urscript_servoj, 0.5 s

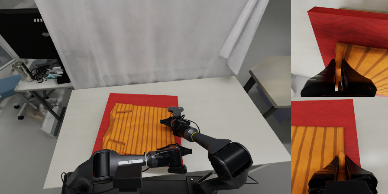R joints 29 88 -40 -58 23 84, 340 -201 117, 64 -5 -77, -9 -100 -1, 11. L joints -81 126 -106 27 61 91, 165 -184 120, 45 -19 -87, 9 98 -17, 12. Camera -100 -50 889, 63 1 -78, -1 -100 -3
servoj([0.5102, 1.5313, -0.7002, -1.0184, 0.4097, 1.4652]) # right
rq_move(226) # right
servoj([-1.4152, 2.2077, -1.8503, 0.4749, 1.0705, 1.5921]) # left
rq_move(225) # left

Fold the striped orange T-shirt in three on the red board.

servoj([0.5052, 1.5333, -0.6976, -1.0171, 0.4060, 1.4614]) # right
rq_move(255) # right
rq_move(255) # left
